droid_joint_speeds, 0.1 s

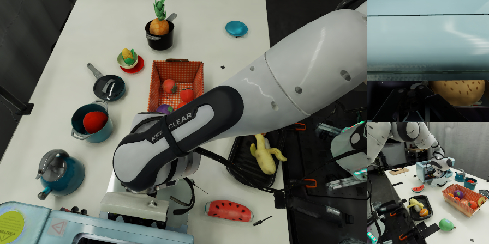R joints 10 43 6 -95 74 130 53, 660 338 87, 7 83 -56, 100 -8 0, 68. Camera 551 312 748, 2 -46 -89, -100 -8 2

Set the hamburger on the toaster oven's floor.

[0.02, 0.03, -0.01, 0.05, -0.01, 0.02, 0.04, 0.05]
